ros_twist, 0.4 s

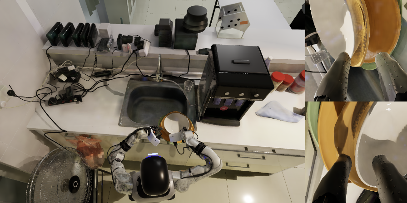R 284 -206 103, 47 5 -88, 87 14 47, 21. L 314 -71 116, 30 -69 -66, -28 60 -75, 28. Camera -148 -5 1133, 56 -4 -83, -10 -100 -2

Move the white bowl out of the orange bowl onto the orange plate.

right_twist: {linear: {x: 0.012, y: 0.002, z: -0.020}, angular: {x: 0.00, y: 0.00, z: 0.00}}
right_gripper: {position: 0.020}
left_twist: {linear: {x: 0.000, y: 0.000, z: 0.000}, angular: {x: 0.00, y: 0.00, z: 0.00}}
left_gripper: {position: 0.028}
